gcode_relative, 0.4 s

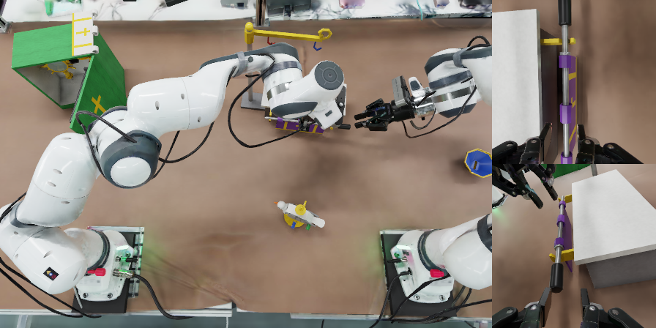R 438 -350 102, -2 83 -56, 95 -17 -28, 35. L 432 -144 145, 21 -1 -98, -97 14 -21, 31. Camera -38 26 1051, 32 2 -95, 0 -100 -2

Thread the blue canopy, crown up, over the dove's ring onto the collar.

T1 G91 G1 X-0.6 Y0.7 Z-0.5 A-0.1 B-0.4 C0.1 S34.1
T2 G91 G1 X0.5 Y0.1 Z-0.8 A0.0 B0.0 C0.0 S30.5
